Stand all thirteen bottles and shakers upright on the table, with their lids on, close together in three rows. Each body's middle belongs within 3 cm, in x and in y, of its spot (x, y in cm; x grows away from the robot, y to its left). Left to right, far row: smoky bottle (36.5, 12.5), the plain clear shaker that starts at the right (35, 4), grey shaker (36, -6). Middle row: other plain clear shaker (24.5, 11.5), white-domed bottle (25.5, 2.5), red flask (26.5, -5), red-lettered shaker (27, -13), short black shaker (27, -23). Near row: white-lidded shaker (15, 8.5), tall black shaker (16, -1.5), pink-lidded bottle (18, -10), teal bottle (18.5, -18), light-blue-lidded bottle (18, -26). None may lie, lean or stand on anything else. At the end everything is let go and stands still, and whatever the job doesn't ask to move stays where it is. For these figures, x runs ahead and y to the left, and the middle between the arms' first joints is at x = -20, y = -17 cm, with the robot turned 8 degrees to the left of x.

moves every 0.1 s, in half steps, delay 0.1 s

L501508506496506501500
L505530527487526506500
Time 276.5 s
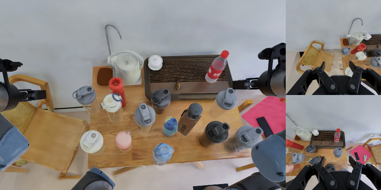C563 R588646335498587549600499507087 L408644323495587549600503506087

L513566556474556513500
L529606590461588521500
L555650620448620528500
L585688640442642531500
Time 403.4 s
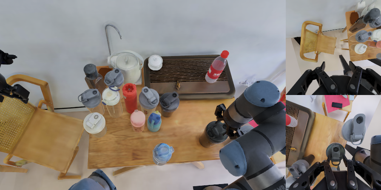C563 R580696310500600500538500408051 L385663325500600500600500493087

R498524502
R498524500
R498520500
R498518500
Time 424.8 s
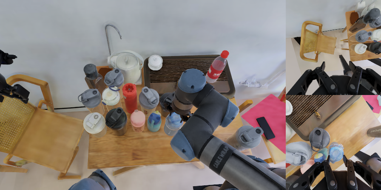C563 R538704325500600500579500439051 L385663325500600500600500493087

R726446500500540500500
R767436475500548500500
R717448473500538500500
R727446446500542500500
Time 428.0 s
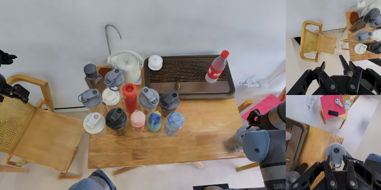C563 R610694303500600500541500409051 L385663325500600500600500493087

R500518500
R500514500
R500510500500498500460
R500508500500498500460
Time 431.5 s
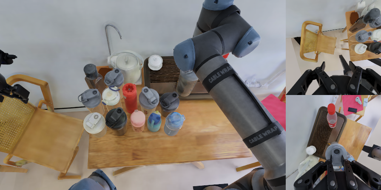C563 R549669370500600501542500409034 L385663325500600500600500493087

R385510552
R428508531
R462506515
R481504508
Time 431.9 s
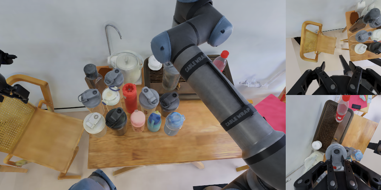C563 R534670377500600500542500409034 L385663325500600500600500493087

R490504503
R494502501
R496502499
hold
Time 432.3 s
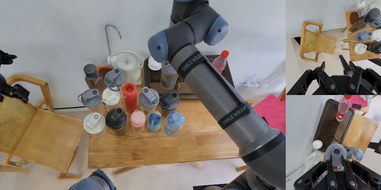C563 R532670378500600500542500409034 L385663325500600500600500493087

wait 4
R451508506
R338526508
R226548500
R246542498
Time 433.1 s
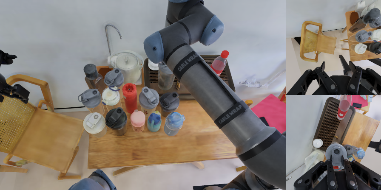C563 R525672378500600500542500409034 L385663325500600500600500493087

R252544485
R331532485
R391520488
R438512492
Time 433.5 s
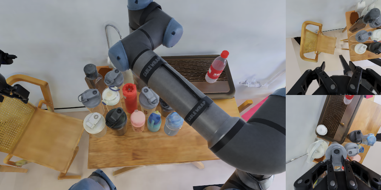C563 R497677378500600500542500409034 L385663325500600500600500493087

R468506498
R484502500
R492500501
hold
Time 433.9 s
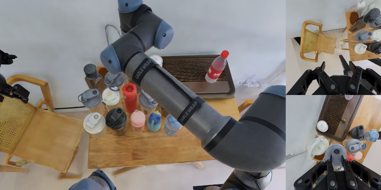C563 R491678377500600500542500409034 L385663325500600500600500493087

hold
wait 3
R502512500
R502524500
R502536500
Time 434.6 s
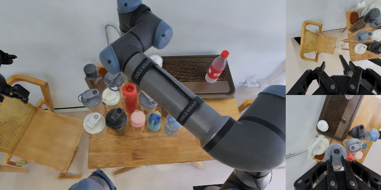C563 R490678377500600500542500409034 L385663325500600500600500493087

R502544498
R502548498
R502550498
R502550500
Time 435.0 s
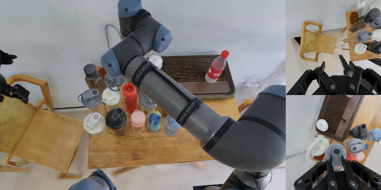C563 R490683377500600500542500409034 L385663325500600500600500493087

R502546500
R502546500
R502546500
R502548500
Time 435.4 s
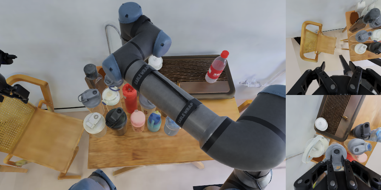C563 R490687377500600501542500409034 L385663325500600500600500493087

R502548500
R502536500
R502530500
R502524498
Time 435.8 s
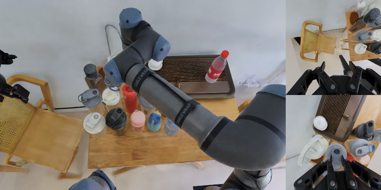C563 R490693377500600501542500409034 L385663325500600500600500493087

R502518498
R502514498
R502510500498500500515
R502508500498500500515
